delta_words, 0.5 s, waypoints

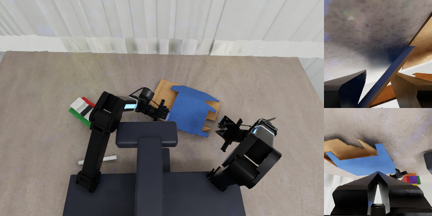R 267 811 328, -56 71 43, -61 -1 -79, 0. L 45 914 440, 80 58 -15, 38 -29 88, 36. Camera 945, 1 87 49, 100 -1 0

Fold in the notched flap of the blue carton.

R right 0 L right 14 up 10 away 29 ccw 1 tipleft 1 close 27
